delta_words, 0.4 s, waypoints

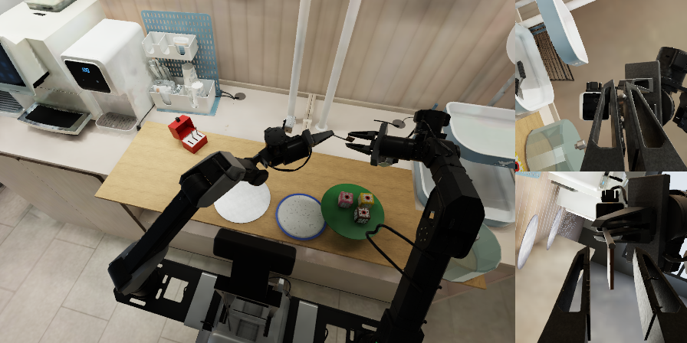R 265 568 514, -83 29 47, -38 34 -86, 26. L 209 574 542, 92 -17 35, -3 -93 -37, 3. Camera 904, 0 82 58, 100 0 0

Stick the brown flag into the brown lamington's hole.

R right 1 up 1 tipaway 0 close 26 L right 0 close 3
